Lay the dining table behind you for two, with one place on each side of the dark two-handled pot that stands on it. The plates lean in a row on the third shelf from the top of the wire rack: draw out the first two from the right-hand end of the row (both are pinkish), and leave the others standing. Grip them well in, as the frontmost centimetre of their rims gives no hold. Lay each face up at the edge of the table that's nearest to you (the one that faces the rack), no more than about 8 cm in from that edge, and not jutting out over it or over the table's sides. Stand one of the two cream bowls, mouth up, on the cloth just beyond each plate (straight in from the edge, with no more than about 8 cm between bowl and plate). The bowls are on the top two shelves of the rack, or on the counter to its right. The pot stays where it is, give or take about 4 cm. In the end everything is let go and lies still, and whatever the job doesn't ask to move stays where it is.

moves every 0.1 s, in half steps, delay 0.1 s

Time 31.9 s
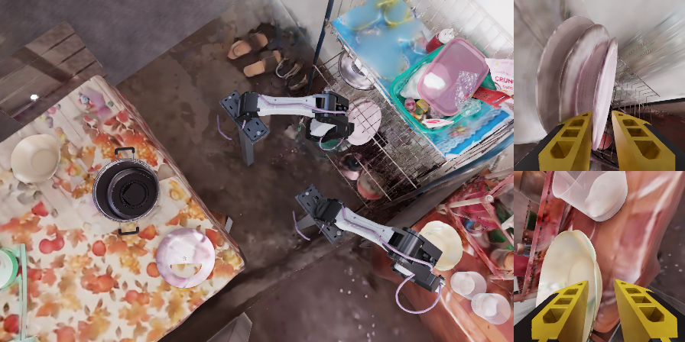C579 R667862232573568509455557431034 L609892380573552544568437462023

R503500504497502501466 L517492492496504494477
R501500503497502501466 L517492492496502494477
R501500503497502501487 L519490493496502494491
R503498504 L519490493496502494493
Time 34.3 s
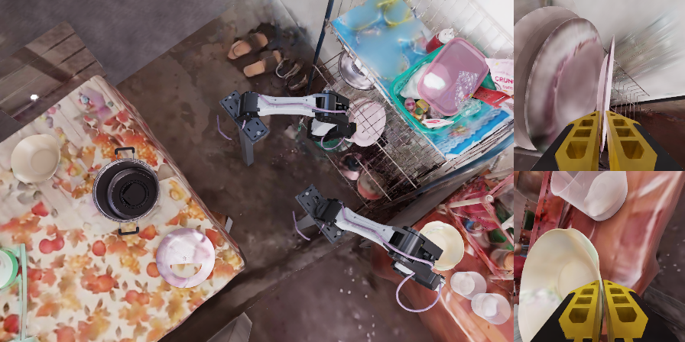C579 R668862233572569508454556431004 L612890379577550541564432463007

L490506507506498507494
L494506504
L497504501
hold
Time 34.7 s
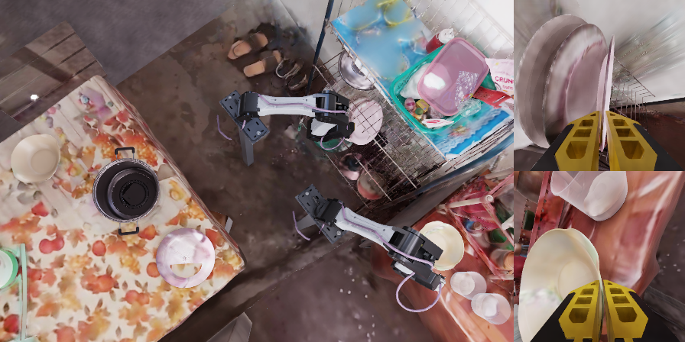C579 R668862233572569508454556431004 L610891380574551543566435462007

L503498499
L503496499
L503496499
L503496499
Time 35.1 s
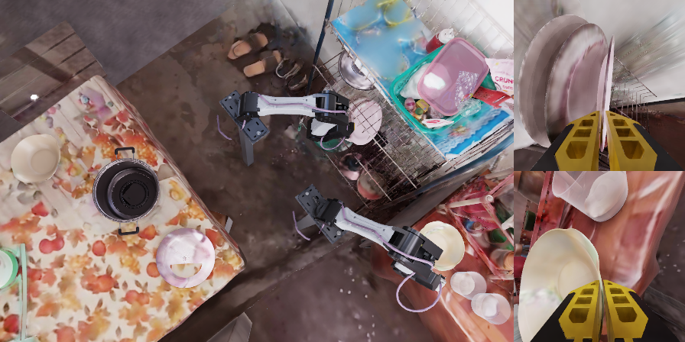C579 R668862233572569507454556431004 L610892380574551543566436462007

L503496499
L503496499
R493494506500498504496 L516480494499500493494
R485488508498496508496 L529462489499502488494
R471476511490488511496 L536450479497504483494
R459470512482478514496 L543438469495506478494
R435464516471468520496 L538434465487508476494
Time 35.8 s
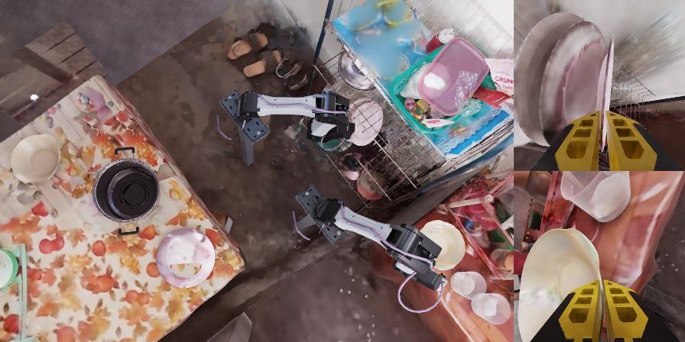C579 R666857234571570509456553427004 L612890378576550542565434461007

R418462519463458522496 L530438463479508475494
R383466538464452530496 L518448466469508477494
R359472555467448538496 L511458463462510478494
R350488580476446542496 L502462459454512481494
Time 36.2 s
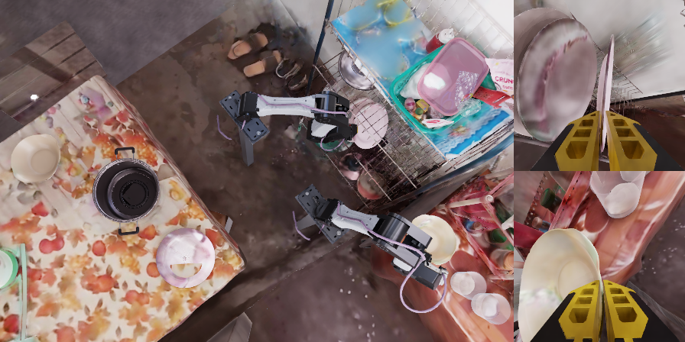C579 R656847237565575509468538413004 L612886375579549537560429465007

R352498594484444543496 L497460454449514482494
R365506604492446540496 L491456449445516485494
R373510615498446537496 L485450442440520487494
R384506629504444533496 L456456439434522504494
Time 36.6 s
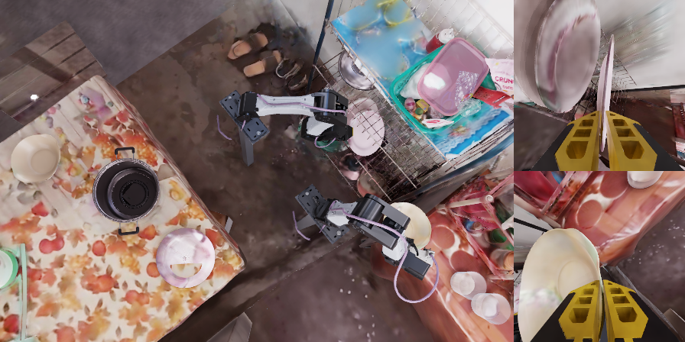C579 R636841252550585517489525404004 L606884368581555519559422479007

R391504634508444530496 L430464438427524519494
R393498644511440527496 L413454446426524525494
R391494652515438525496 L403448448426524527494
R385488660519434525496 L383448463428516537494
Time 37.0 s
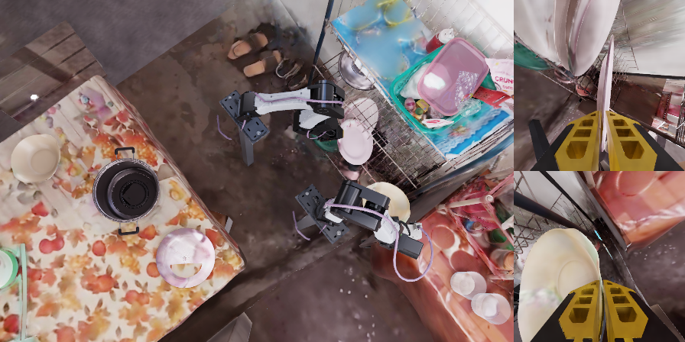C579 R623838273536588530517526405004 L591878362573568494568426498007

R382482661522432524496 L370448472429512544494
R376478656524430524496 L363462495435496549494
R370476649522430524496 L357478512441484554494
R364474635519430525496 L352498537450464560494
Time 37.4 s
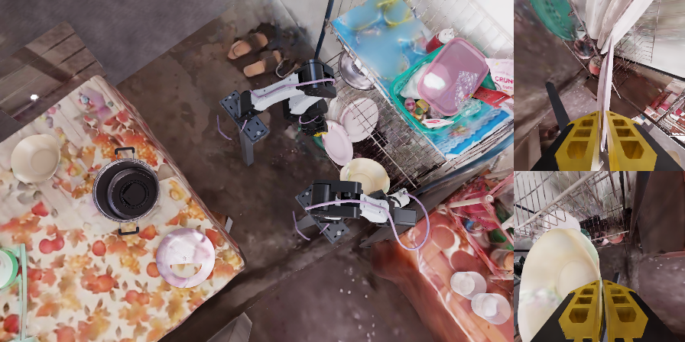C579 R610833298518586548553532422004 L571870364559577477580444519007

R359470622518430524496 L347510554457450564494
R347464605515426525496 L351512569464434563494
R338460592510422525496 L353514577471426562494
R333462568504420524496 L357512579477422558494
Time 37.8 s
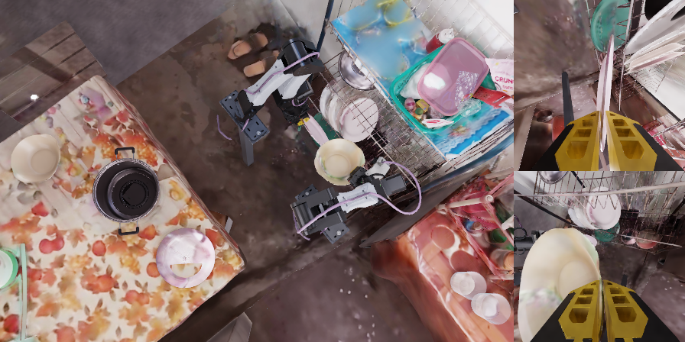C579 R592828317496582557579538451004 L553870377546587481581467548007

R339464551501422521496 L356512581483420554494
R345462529499422515496 L350508571488418554494
R344462517497418512496 L345504562488418554494
R339466500496414509496 L345496562492418549494
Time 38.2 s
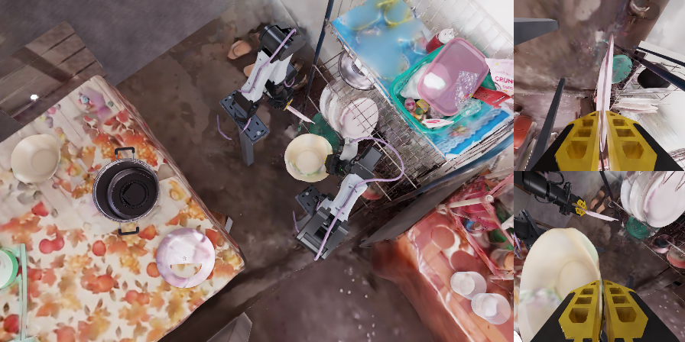C579 R566822326466580549591542496004 L534870395531595498557483580007

R340468489494412508496 L345492562497418545494
R338470477495414506496 L343484561503420541494
R338466473498416504496 L345476562508420539494
R334464462503418504496 L342468558512422535494
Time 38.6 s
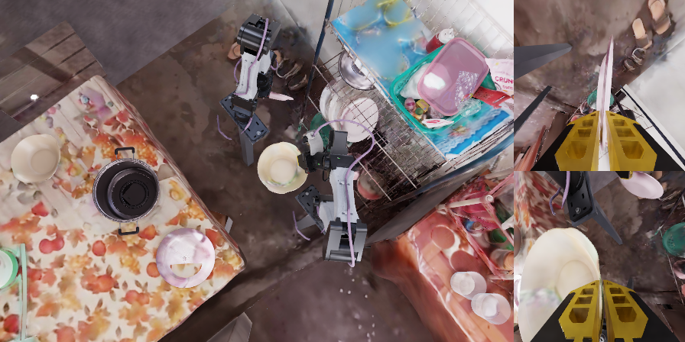C579 R538817324444579525579542544004 L511868409510599512519486597007

R334462458507420503496 L342462554517426534494
R339466442504426502496 L333448554527426532494
R342470432500432500496 L327436558535426534494
R346476419499440497496 L322424545538428536494
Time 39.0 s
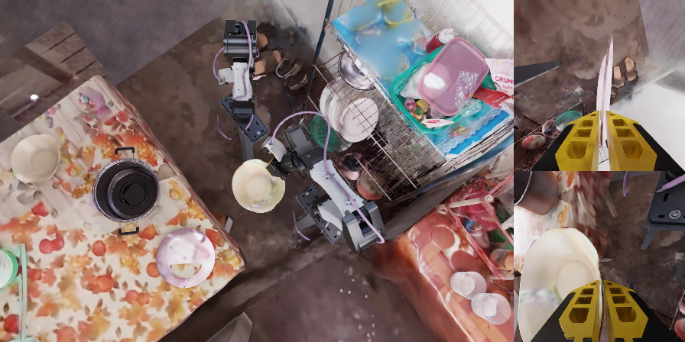C579 R510811313436577496546542578004 L486861421486595526481471594006

R349482412498446495496 L322420531540430537494
R353486404498456495496 L325414511539434538494
R354490403498462495496 L327410496538436538494
R360496403500472496496 L335404480537440539494
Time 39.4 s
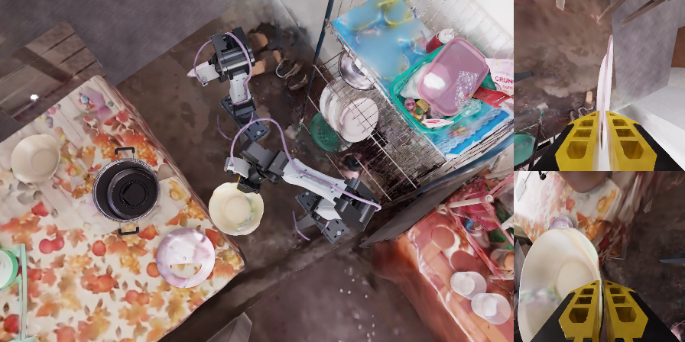C579 R483807292444577470513544589004 L456848425455582535453445569006

R364500408501478494496 L338398468536444541494
R384504421503486495496 L349394460535448543494
R398508435502492496496 L355392452533450542494
R428512460 L376400453530458539494
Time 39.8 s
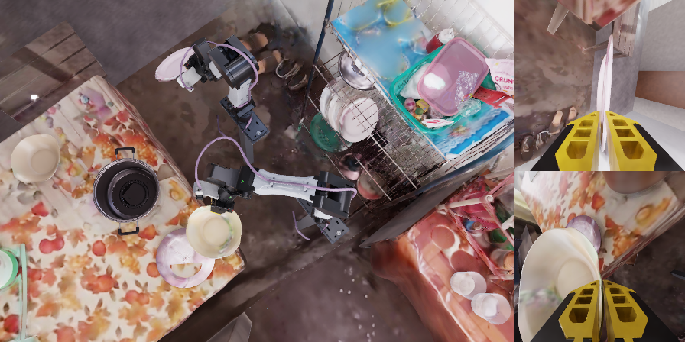C579 R465806275449577462499544590004 L432835417431566529448426543006

R449514476502502496496 L392408456525464536494
R481518493502504492496 L427440468516476523494
R503518499501504487496 L455470474507484512494
R505518503503504488496 L475480488504492506494
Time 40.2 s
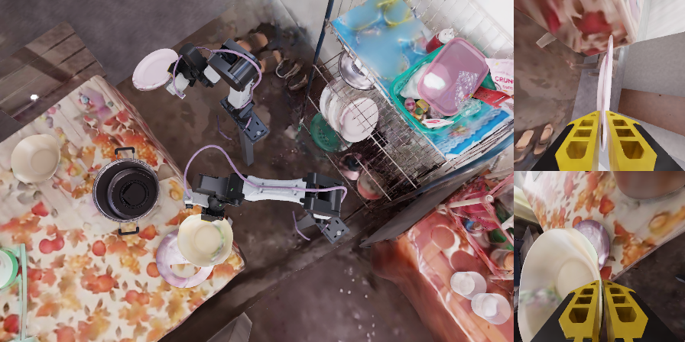C579 R461806272450578461499544590004 L421829409421557521449419529006

R504518502502502490496 L481484498504496506494
R502516501502502492496 L486484502504498506494
R500514500502502492496 L485484504504498506494
R499514502503502493496 L486484502504498506494
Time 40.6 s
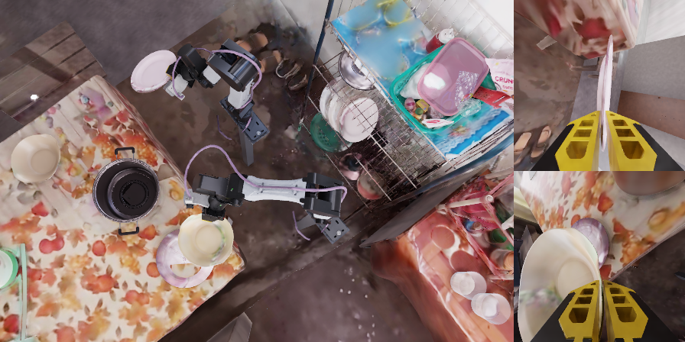C579 R461806272451578462501544590004 L421829409420557520449419529006

R499514502503502493496 L485484504504496506494
R497512501503500495496 L486484502504496506494
R497510501 L488486503505498504494
R497508501 L489490504
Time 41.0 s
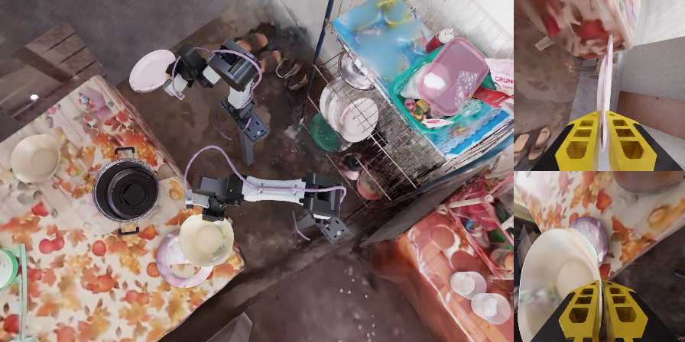C579 R462808272453580463502543590004 L420827409419555520451418528006

R497504501 L495496502
L498498504
hold
L503502504
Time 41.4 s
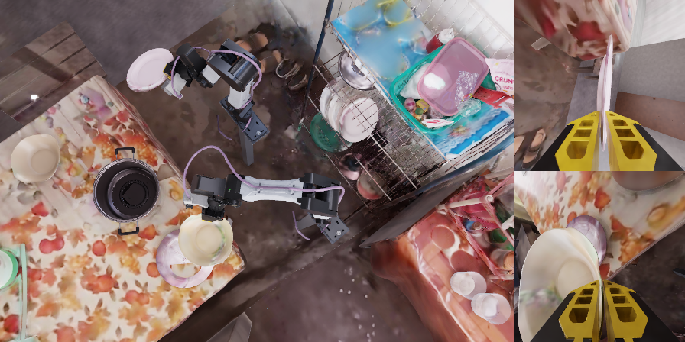C579 R461808272454580463503543590004 L419826409418554519451417527006

L504504502
L504504502
L504504502
L504504502
L502504501
L502504501
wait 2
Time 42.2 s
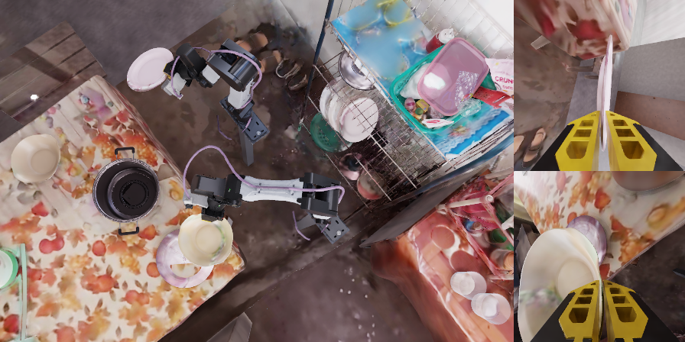C579 R461808272454580463503543590004 L419826409418554520451417527006

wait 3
R486502493 L489484499504498506494
R468502487501500503496 L478468499509496513494
R443502467 L457452484512488521494
R425498452504504506496 L440436472516484527494
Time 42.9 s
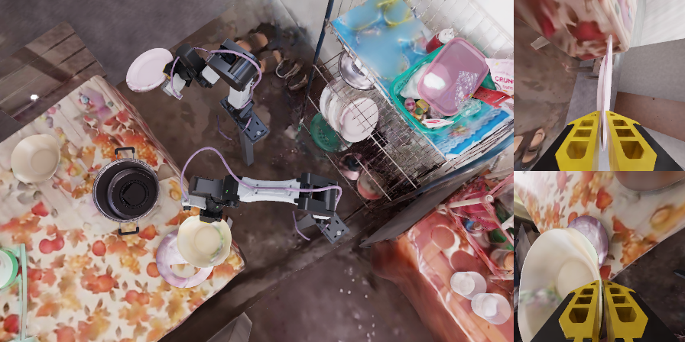C579 R459809270455581462501543590004 L418826408418553520452416525006

R411500427505508504496 L421426447516476532494
R407506412504514500496 L410422429514470535494
R393512403504520502496 L403430406513466533494
R381516405503526504496 L400438393510464531494
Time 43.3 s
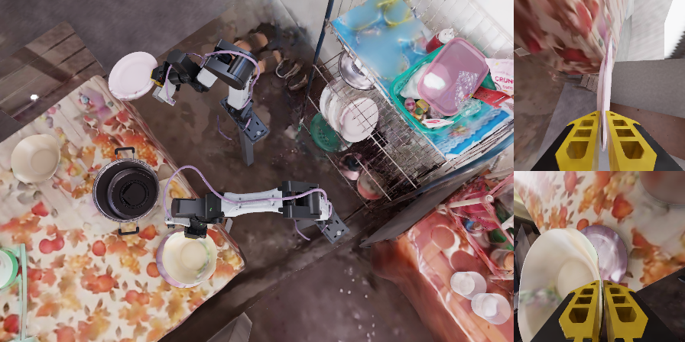C579 R446810256455581463499541591004 L406818398410542509459409511006

R370520406500534509496 L400454383508464526494
R360522403500540513496 L401466381507464523494
R364528409499546517496 L405482382506470520494
R366532417498548519496 L410492387505474518494
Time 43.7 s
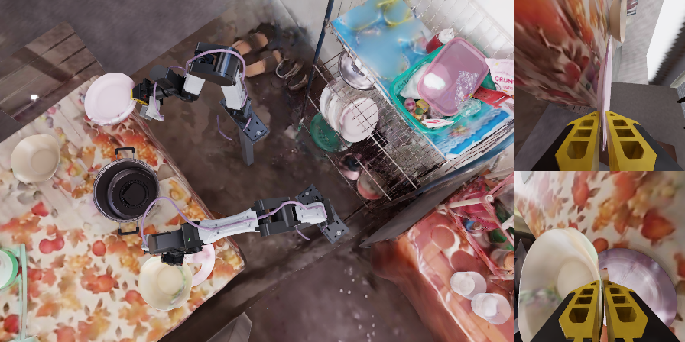C579 R424816234449580469508541591004 L388816373407534485466406498006

R382540440498552519496 L417502408506482516494
R388546461497552521496 L421508428507490514494
R417548488500546513496 L435514460507498514494
R440550505503536508496 L447520482506504511494
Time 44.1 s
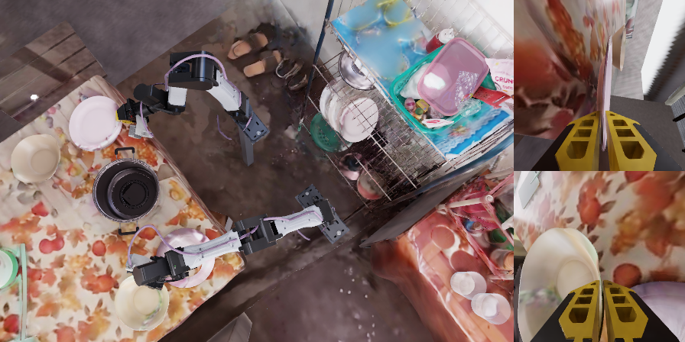C579 R410824222440577477520542589004 L377820359409532475469405492006

R457546515505526503496 L461524499504506511494
R466546517505518498496 L469526505502506510494
R471540515504514500496 L476518504501504512494
R483548517506512496496 L483516503500502509494
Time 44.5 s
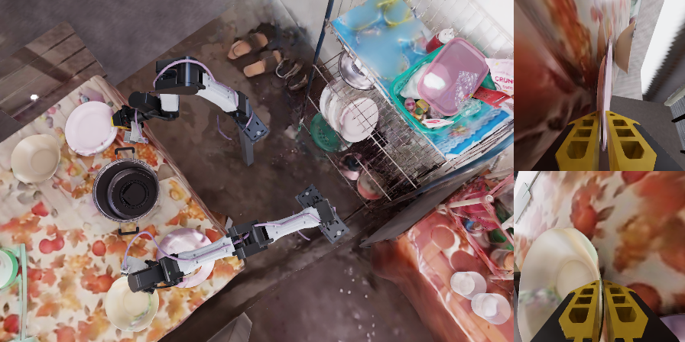C579 R402830220435574482526543586004 L371827358408531477471405490006

R495552520505510494496 L496516503502502501494
R501556521506508492496 L505518503501502494494
R508556521507508490517 L507516503502502486514
R508556521507508490517 L507514503504502478500
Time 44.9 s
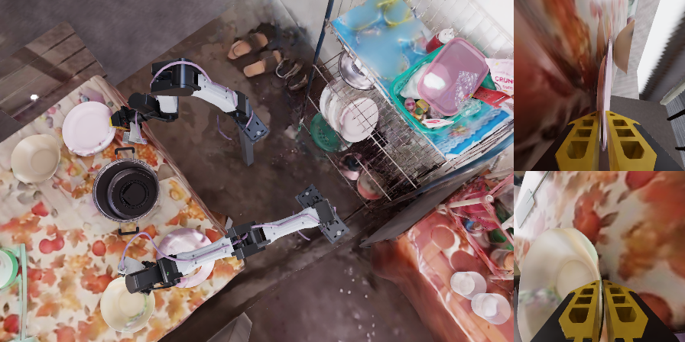C579 R400830220434573482526544586006 L370828358407529477473404490007

R508546521506508492527 L508514502507502466511
R506522520506508496514 L506500501508502464500
R499476517502508505507 L514506502507502466506
R492440516499508513500 L524518505506502468506
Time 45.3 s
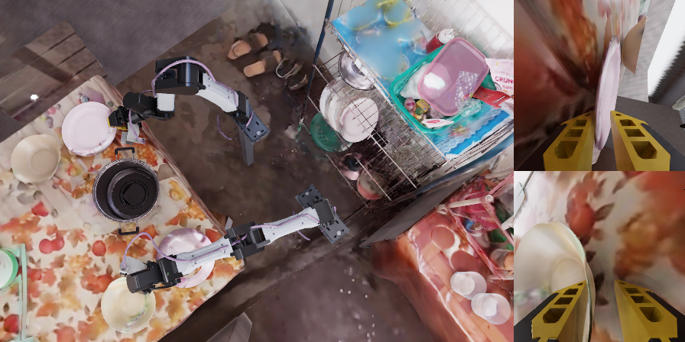C579 R401834220436575483528543586034 L370828358411540478462408488020

R497420516498508514500 L548516511506502478500
R501404516497508516500 L563498516504502491500
R512392517498508519500 L585496522503500495500
R518386517499508517500 L593504524503502495500
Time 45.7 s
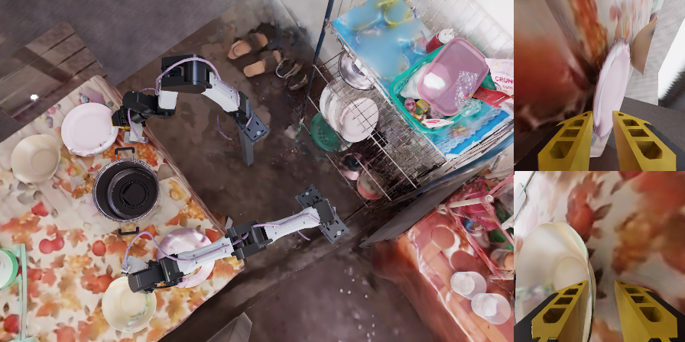C579 R403831221436575483528543586034 L376830358415549479453413486024

R537398524501508507500 L586494523501500494500
R553414527505506498500 L578480521499500493500
R548390525504506500519 L573446519498498495520
R538362522503508504519 L576432516499498493520
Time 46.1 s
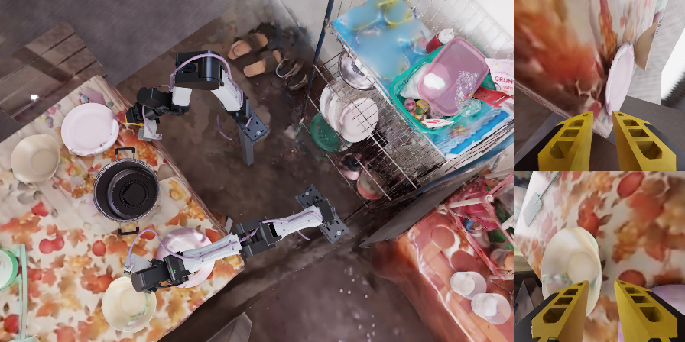C579 R409819223436575483528543586038 L388827361416550481452414486028

R521388516502508505518 L570440511498496490527
R509422513502508505508 L563462507499496488517
R505456513502508505500 L549504503498498481509
R506478516504508502500 L539530501497498479500
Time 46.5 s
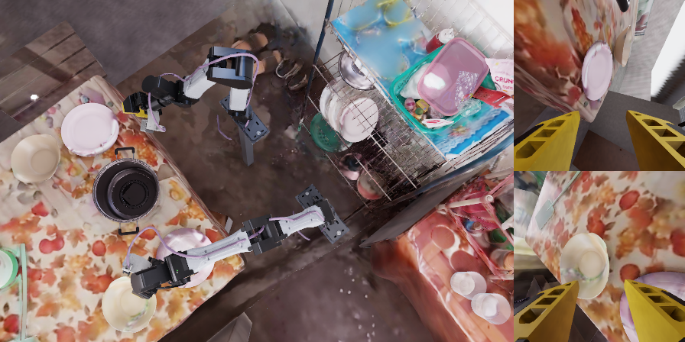C579 R412807223435574483527544586060 L394810364412545481458411485059

R504480515504508502500 L531540499498498481500
R504478515503506504500 L525532498498498486500
R502476514503506504500 L522526499499498488500
R500476513502506505500 L520524500498498490500
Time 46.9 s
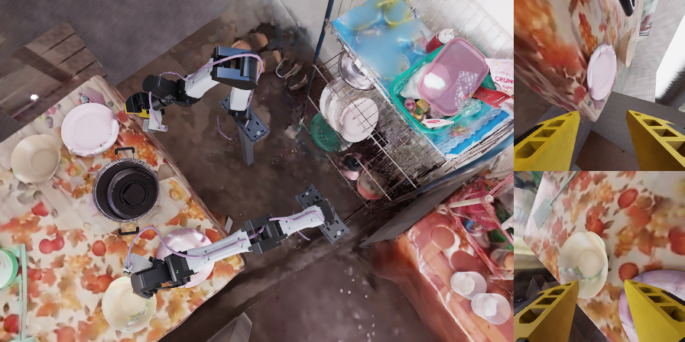C579 R413808223436575483528543586060 L396812363415548481454413485059

R501476512502506505500 L518520500497498492500
R502476510500504504500 L511510501
R501480507 L504500500
R499490502 L500494500
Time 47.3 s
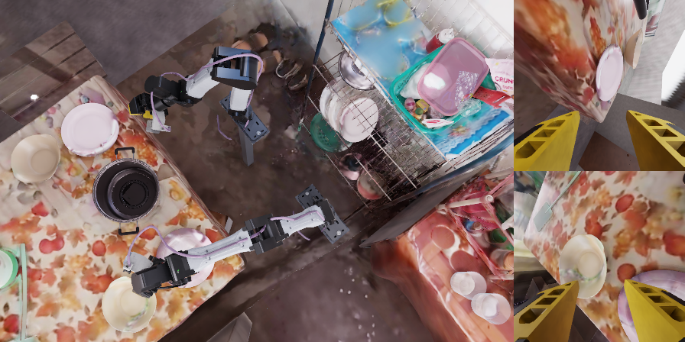C579 R413805224435574485529542586060 L398815363417552480450415486059

L498496499
R497510501
R497510501
R498508499
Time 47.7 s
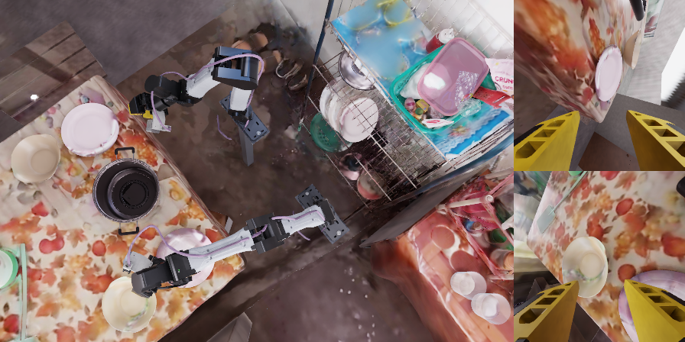C579 R413804225434574486529543586060 L398815363417552479450414486059

R498506499
R498506499
R498506499
R498506499
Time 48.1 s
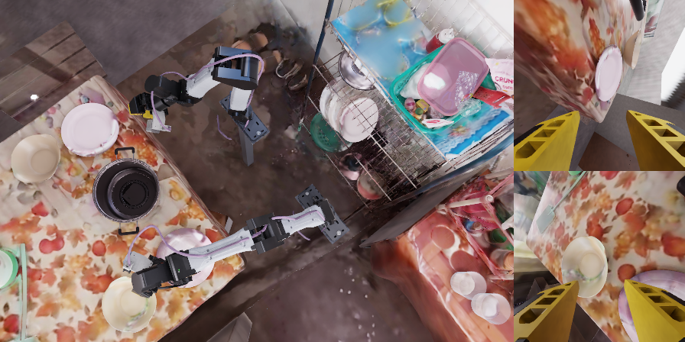C579 R413804225434574486529543585060 L398815363417552479450414486059

R498506499
R500506500
R501506498
R501506498
R501506498
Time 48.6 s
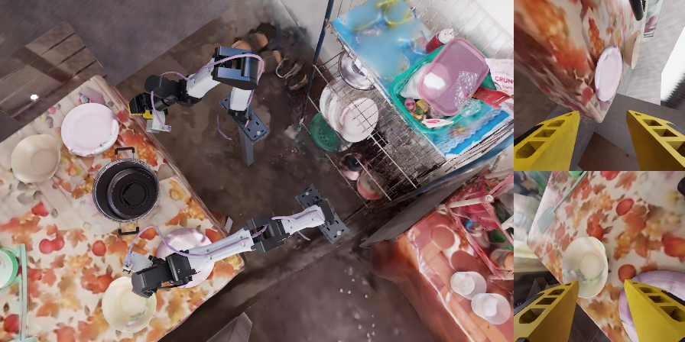C579 R413804225434573486529543585060 L398815363417551479451414486059

R500506500
R500506500
R501506498
R501506498
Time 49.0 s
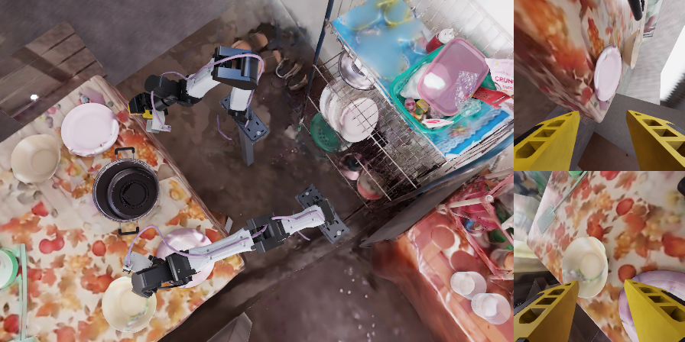C579 R413804225434573486529543585060 L398814363416551479451414486059

R501506498
R500506500
R500504500
